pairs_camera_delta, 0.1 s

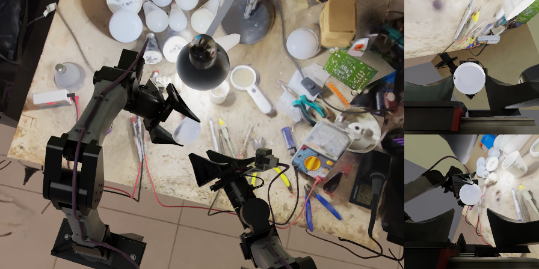R 5 49 1020, -46 -87 20, 47 -5 88, 86. L -38 -11 1042, 80 34 49, 54 -76 -36, 72. Camera 1154, 0 -21 -98

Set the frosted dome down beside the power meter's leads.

R: position x=+3 y=-1 z=-1 rotation rx=+0.2 ry=+0.0 rz=+0.5 grip=+1 | L: position x=-38 y=-26 z=+9 rotation rx=+17.4 ry=-10.9 rz=+5.9 grip=-11
